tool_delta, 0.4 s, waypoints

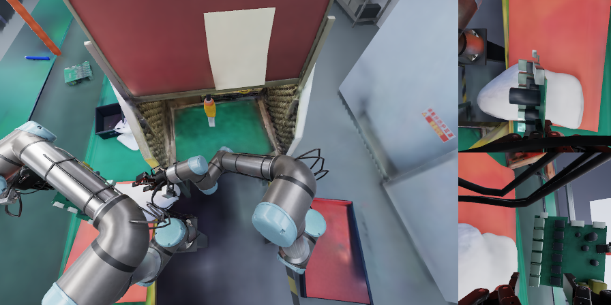R -397 789 252, -91 39 -16, -40 -91 6, 56. L -654 708 222, 19 98 5, -98 19 -7, 4. Camera 1081, -1 88 47, 100 1 0

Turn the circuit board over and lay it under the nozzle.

R500502537500498505501 L485443496528498488496
